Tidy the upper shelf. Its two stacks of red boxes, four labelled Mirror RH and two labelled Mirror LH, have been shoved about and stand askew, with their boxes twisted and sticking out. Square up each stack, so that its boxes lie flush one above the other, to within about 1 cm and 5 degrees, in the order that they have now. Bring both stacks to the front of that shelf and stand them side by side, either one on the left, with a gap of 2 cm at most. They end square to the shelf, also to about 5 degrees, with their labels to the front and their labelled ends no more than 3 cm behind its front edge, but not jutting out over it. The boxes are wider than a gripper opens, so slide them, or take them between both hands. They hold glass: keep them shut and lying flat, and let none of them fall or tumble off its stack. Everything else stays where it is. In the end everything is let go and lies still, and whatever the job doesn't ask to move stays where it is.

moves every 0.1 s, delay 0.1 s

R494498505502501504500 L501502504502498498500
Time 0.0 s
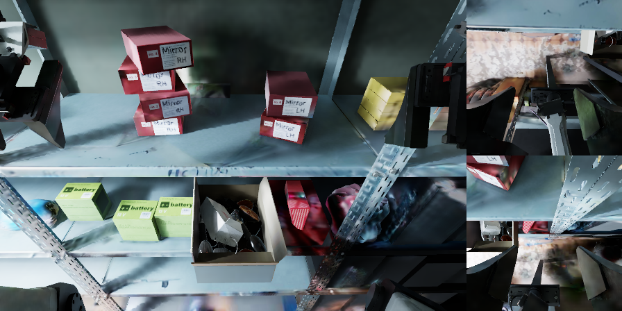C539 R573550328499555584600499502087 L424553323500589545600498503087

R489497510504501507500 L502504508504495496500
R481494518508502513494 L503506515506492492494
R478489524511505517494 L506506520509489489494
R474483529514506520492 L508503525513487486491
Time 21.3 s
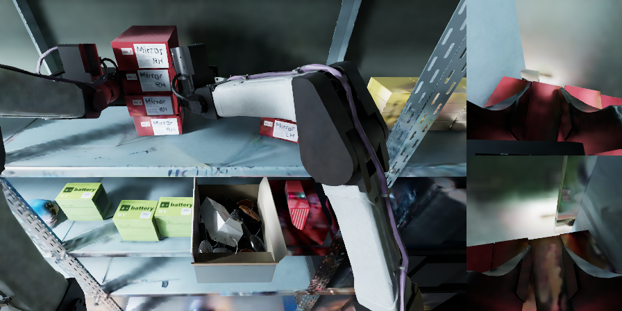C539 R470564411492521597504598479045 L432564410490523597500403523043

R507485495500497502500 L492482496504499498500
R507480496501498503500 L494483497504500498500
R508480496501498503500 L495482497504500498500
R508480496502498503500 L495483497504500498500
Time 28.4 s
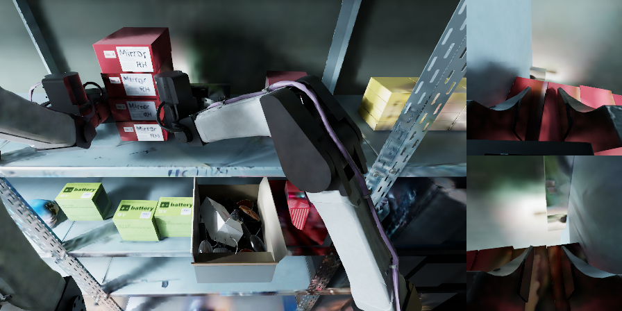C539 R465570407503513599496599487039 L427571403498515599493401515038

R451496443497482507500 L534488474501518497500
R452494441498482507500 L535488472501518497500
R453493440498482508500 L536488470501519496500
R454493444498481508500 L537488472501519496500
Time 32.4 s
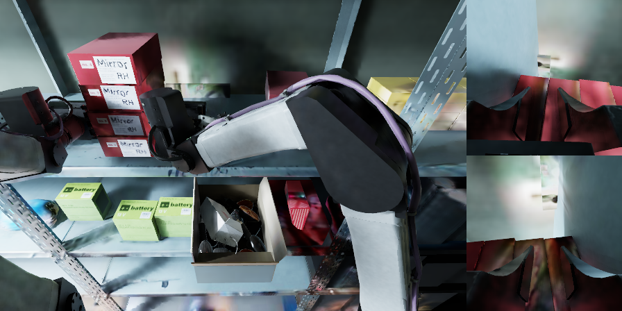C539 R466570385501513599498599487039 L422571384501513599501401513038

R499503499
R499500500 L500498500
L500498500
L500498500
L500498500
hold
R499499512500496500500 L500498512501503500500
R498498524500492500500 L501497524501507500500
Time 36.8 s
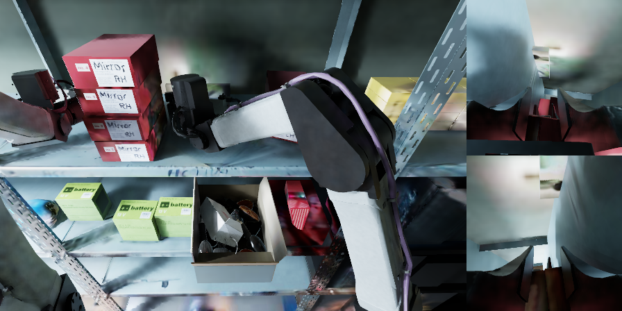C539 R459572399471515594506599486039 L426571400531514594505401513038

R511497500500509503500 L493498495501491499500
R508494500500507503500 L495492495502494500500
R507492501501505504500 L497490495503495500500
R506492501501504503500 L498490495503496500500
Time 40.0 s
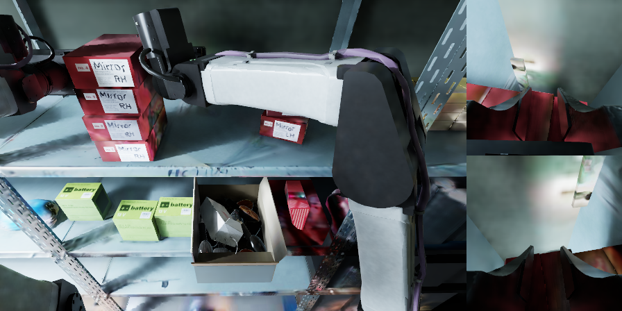C539 R465546392496519598501598481039 L421547389498518598500402518038

R501501504 L501494502
R500502504 L501497501
R499505503
R498506503
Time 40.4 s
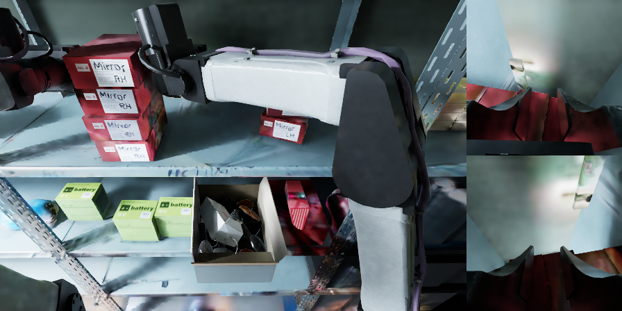C539 R466544392497519598500598481039 L420545389497518598500402518038

R498507503
R498507503
R499505502
R500502501
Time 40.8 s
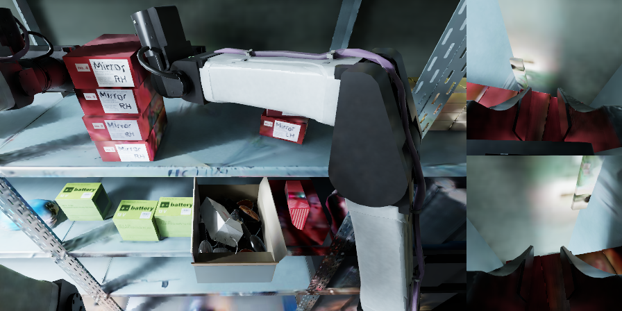C539 R466546392498520598501598480039 L421545389498519598500402519038

hold
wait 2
R492499499 L508500502
R485499499 L516500502
R478501496500497501500 L523500501501503499500
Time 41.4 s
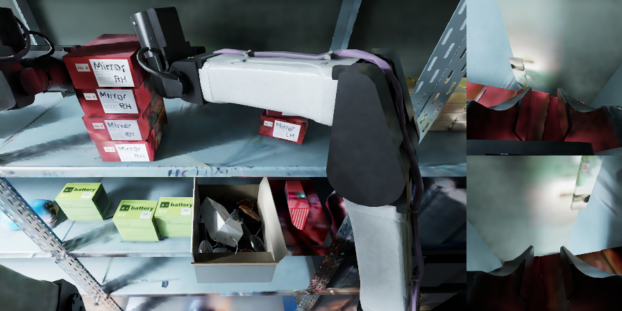C539 R465545393498520598501598480039 L422545389498519598500402519038

R471505489499494501500 L525500499501505499500
R470508480499492501500 L521499492501507499500
R467507475498490501500 L527499487501511498500
R469507471498491501500 L525499481501512498500
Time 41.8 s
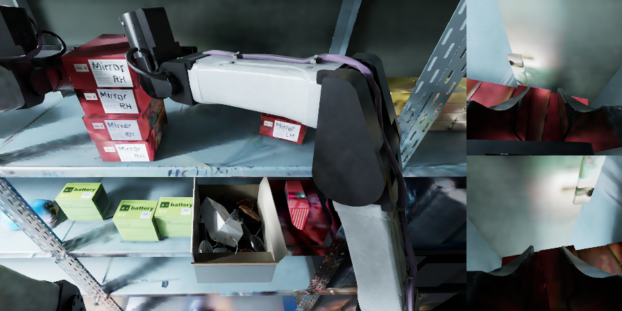C539 R461545392498519598500598481039 L425545390499519598500402519038

R469507467498491501500 L523500476501512498500
R470507470498490501500 L522500478501512498500
R472507473498489502500 L522500482500512498500
R481505483498492502500 L516501489500509499500
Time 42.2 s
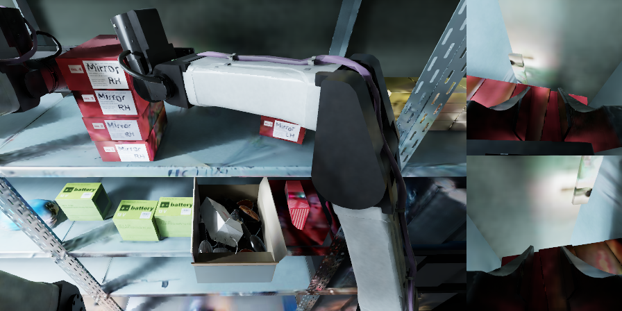C539 R461546390501519598501598481039 L425545388497519598500402519038

R488504489498494501500 L510502492500506499500
R493502493499496501500 L505502494500504499500
R494502494499496500500 L503502495500503499500
R499502495499497500500 L499502495500502500500
R502501496499498500500 L495502495500501500500
R505501497 L494502495
R507501498499499500500 L493502496500500500500
R509500498 L490502496
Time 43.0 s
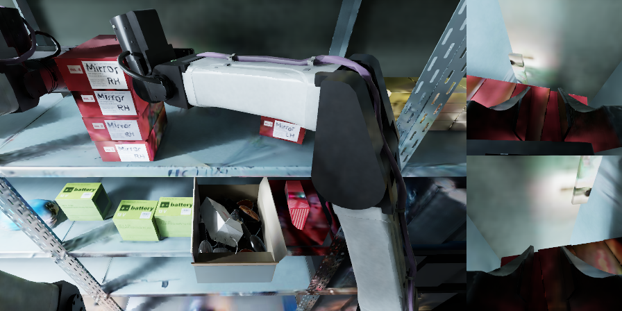C539 R461546390501519598501598481039 L424545388497519598500402519038

R510495498500500500500 L489502496500499500500
R511494498 L491502496
R510492496500498501500 L494502496500501500500
R509492494500497502500 L496502497500503500500
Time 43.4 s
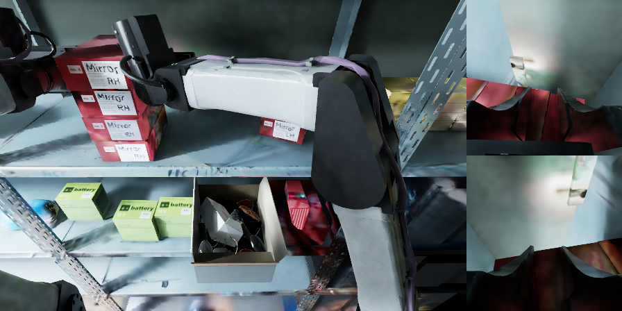C539 R461548390501520598502598480039 L422545387496519598500402519038

R508490493501497502500 L496502497500503500500
R507483493502497503500 L497502497500503500500
R507478494503498504500 L498502498
R507476494503498505500 L498502498
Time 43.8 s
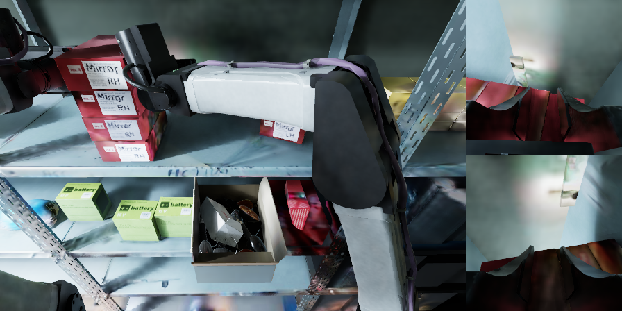C539 R462552390501522597505597478039 L422545387497518598500402518038

R507476494503498505500 L499502499
R507476494503498505500 L500503500
R507478496503498505500 L500502500
R504484498502499504500 L499503500
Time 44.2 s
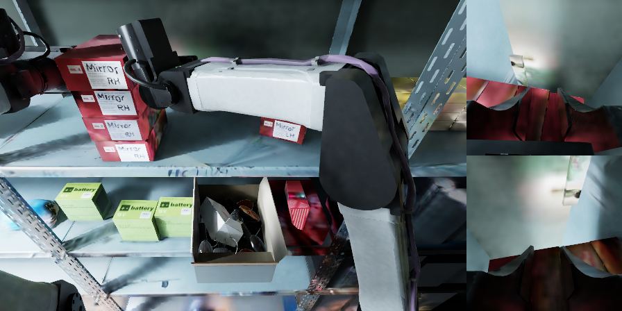C539 R463549389499521598503598479039 L421545386499518598500402518038

R501495500 L499503500
R498504501 L499502500
R498506501 L499502501
R498506501 L499502501
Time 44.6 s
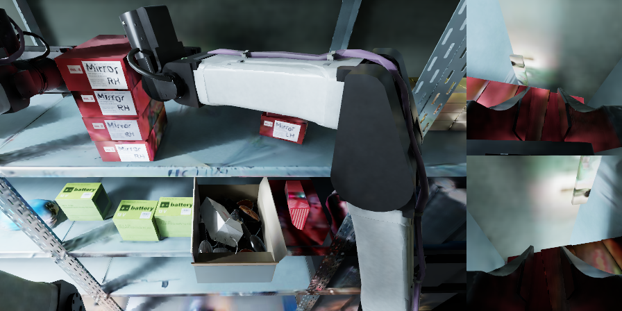C539 R464545388498519598500598481039 L421545386499518598500402518038

R498506501 L499502500
R499505501 L499502500
R499505501
R499505501
R499505501
R499505501
R505504503500501497500 L494503493498496500500
R512503504501501496500 L489505486497492501500
R521501507502502495500 L481507474493487502500
R529494508503502494500 L477506462490483504500
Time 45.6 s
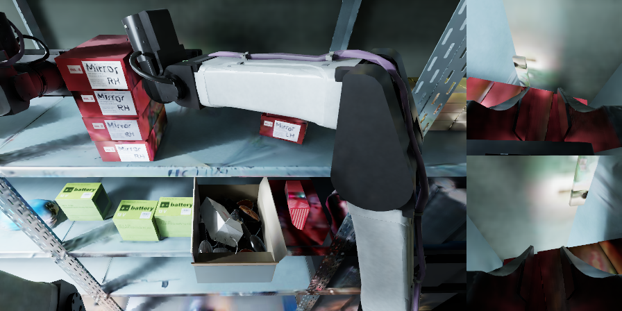C539 R465548389499520598502598480039 L420547385497520598500402520038

R524481504505501497500 L481500467492486504500
R527468502507500499500 L482504464489486505500
R528464500508500499500 L481514462484486504500
R525470500507500498500 L483516465484487503500
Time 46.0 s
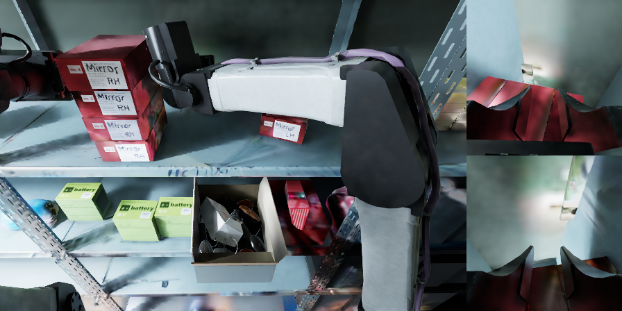C539 R473551392503520598508598479039 L414547377484526595501404526038

R528473502507501497500 L484514460482488504500
R529475503507500496500 L486511456480488506500
R524478501506500497500 L489505462483491505500
R527474502507500497500 L493502458482491506500
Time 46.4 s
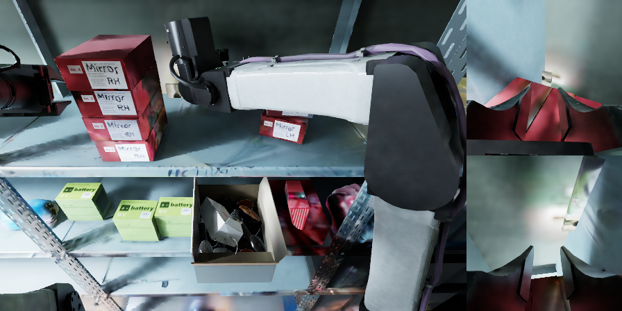C539 R481548394506517598512598482039 L409553367473542587500410543038

R529472501508500496500 L495504453480492506500
R535473502508501495500 L501509446476493507500
R539472503509501494500 L505510442474494507500
R540471503510501494500 L513512442473496507500
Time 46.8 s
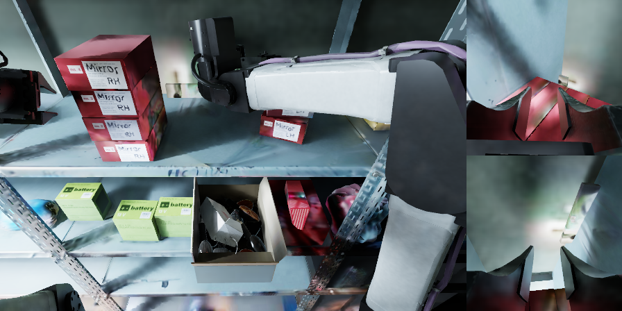C539 R489547396508514599517597484039 L408555358467553578501417556038

R539471502510500494500 L519514443472498506500
R528472500509499495500 L519512453477500505500
R528472500509499495500 L524511456479502504500
R529472499509499495500 L528511457480503504500
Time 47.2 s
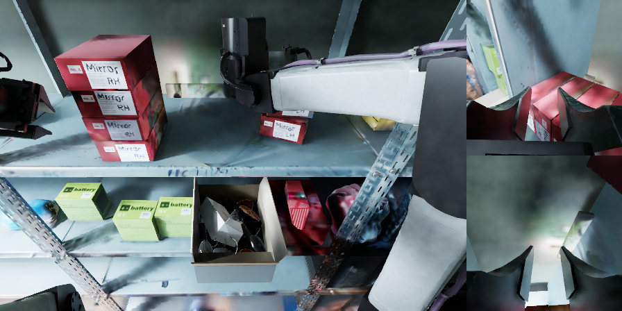C539 R503544400513508599523597489039 L412559345464569563505434575038

R533474500509500494500 L532509458482504504500
R536472500510500494500 L535507461484505503500
R535471499510500494500 L536506465486504503500
R530472497510499494500 L533504470489503502500
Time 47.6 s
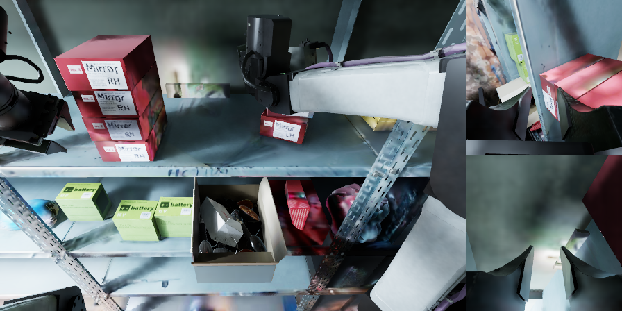C539 R515543402515504599529595492039 L424563338469578554515447584038

R529471497510499494500 L533504476491502502500
R528472496509499494500 L532504480493501502500
R525473496508499494500 L528502484495501502500
R525474496508499494500 L527503489497500501500
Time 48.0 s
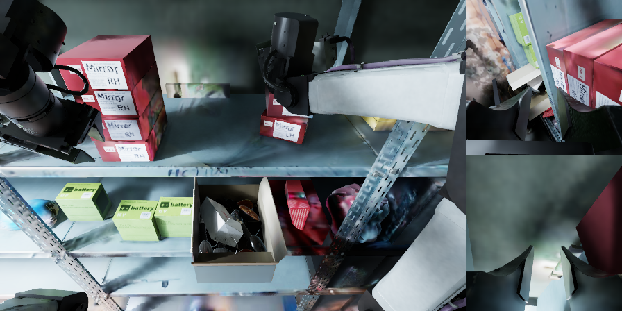C539 R525540404518499598534594495039 L439566335475582552524453585038

R525476496508499493500 L528503492498500501500
R525477495507499493500 L530503494499501502500
R525478495507499493500 L531503496501500502500
R524477495507499493500 L530503499504499502500
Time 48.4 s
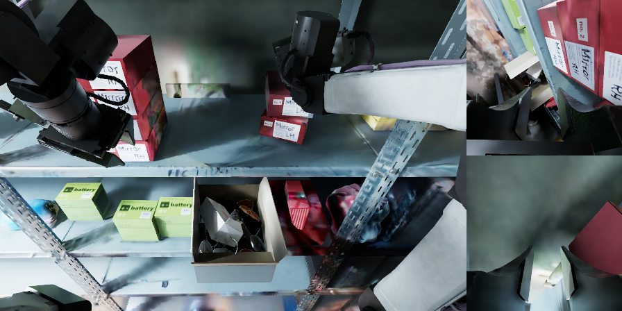C539 R535539405519496598540592496039 L452568335481583553531453583038

R524478495506499493500 L531502501506499502500
R516479495506499494500 L518501502506497502500
R515480494505499494500 L518502506507496502500
R516482494505499493500 L522503508509496502500
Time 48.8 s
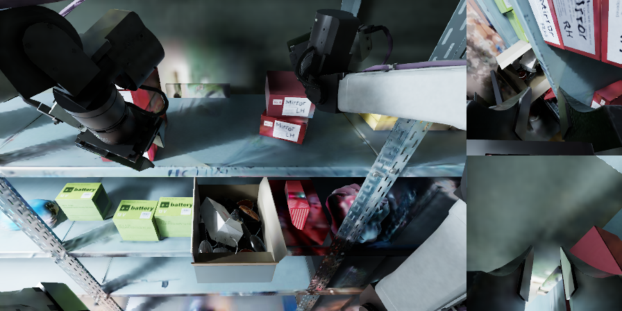C539 R543538406521494598544590496039 L464569336486581557534449579038

R522483495504500492500 L532503510511499502500
R517483494504500494500 L522503508509498502500
R514483493504500494500 L519500512511496501500
R514485492503500494500 L521499516513496501500
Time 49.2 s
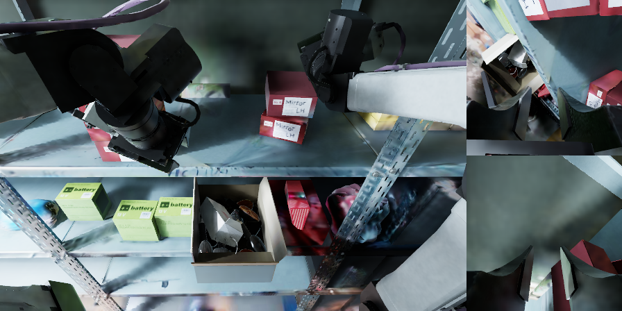C539 R550538407523494597548587494039 L475570338489577563536444575038

R519487493502501493500 L530500518515498501500
R515487493502501495500 L521500514512497501500
R513490492500501495500 L520497519513497500500
R512493490498501495500 L520494524515497499500
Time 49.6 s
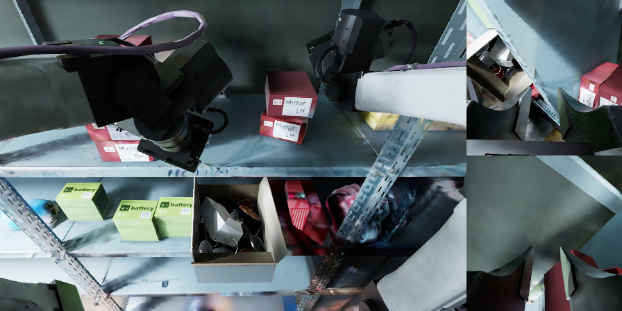C539 R556538407525494597552585492039 L485571343491570571535435568038

R516496489496502495500 L526496529517498499500
R512496490497501496500 L520498521513498500500
R510501490495501497500 L518495525513499500500
R509505489493501498500 L518491530514499499500
